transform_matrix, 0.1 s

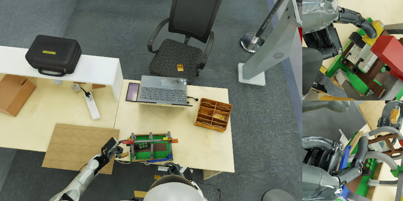R 239 -32 177, 2 99 11, 99 0 -13, 39, tips 26 105 128, 18 150 137, 2 107 74, -19 110 78, -39 109 74. L 361 184 121, -6 -98 -16, -82 -5 57, 87, tips 55 -87 126, 69 -183 122, 28 -105 68, 7 -114 72, -12 -119 68. Camera 74 43 1320, 46 1 -89, 5 -100 1
right matrix: 0.127 0.992 0.019 0.239 -0.113 -0.004 0.994 -0.032 0.985 -0.128 0.112 0.177; gripper: 0.039; thumb: 0.026 0.105 0.128; index: 0.018 0.150 0.137; middle: 0.002 0.107 0.074; ring: -0.019 0.110 0.078; little: -0.039 0.109 0.074
left matrix: 0.566 -0.823 -0.055 0.361 -0.167 -0.048 -0.985 0.184 0.808 0.566 -0.164 0.121; gripper: 0.087; thumb: 0.055 -0.087 0.126; index: 0.069 -0.183 0.122; middle: 0.028 -0.105 0.068; ring: 0.007 -0.114 0.072; little: -0.012 -0.119 0.068

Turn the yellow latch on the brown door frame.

right matrix: 0.127 0.992 0.017 0.239 -0.112 -0.003 0.994 -0.032 0.986 -0.128 0.111 0.177; gripper: 0.040; thumb: 0.026 0.106 0.128; index: 0.018 0.149 0.137
left matrix: 0.566 -0.823 -0.056 0.361 -0.166 -0.048 -0.985 0.186 0.808 0.566 -0.164 0.121; gripper: 0.092; thumb: 0.055 -0.088 0.126
